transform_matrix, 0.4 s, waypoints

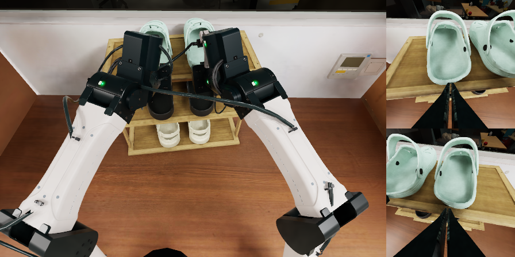R 464 -12 402, 83 24 -50, 27 -96 0, 2. L 453 122 402, 86 2 -51, 2 -100 0, 2. Camera -11 9 786, 59 1 -80, 2 -100 0
right matrix: 0.479 0.274 0.834 0.464 0.135 -0.962 0.238 -0.012 0.867 -0.001 -0.498 0.402; gripper: 0.002
left matrix: 0.506 0.019 0.862 0.453 0.010 -1.000 0.016 0.122 0.862 0.000 -0.506 0.402; gripper: 0.002

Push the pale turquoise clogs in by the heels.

right matrix: 0.480 0.274 0.834 0.464 0.136 -0.962 0.238 -0.012 0.867 -0.001 -0.498 0.402; gripper: 0.001
left matrix: 0.502 0.017 0.864 0.456 0.010 -1.000 0.014 0.124 0.865 0.001 -0.503 0.401
